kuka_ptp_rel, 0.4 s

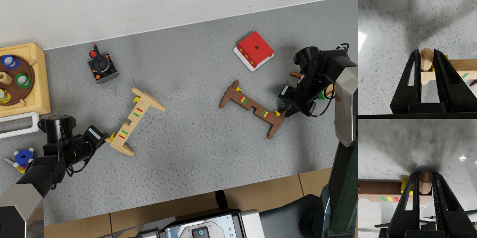R joints -8 132 -93 60 13 36, 338 -341 15, -23 24 -94, -71 -70 -1, 14. L joints -9 109 -56 9 -21 -51, 357 217 66, 30 -42 -85, 54 -66 52, 14. Camera 199 27 902, 20 -4 -98, -20 -98 0

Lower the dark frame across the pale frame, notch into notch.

R: GRIP(0.0)
L: PTP_REL {A1 -5.96, A2 1.42, A3 1.16, A4 -16.02, A5 -0.72, A6 19.83}
L: GRIP(0.0)
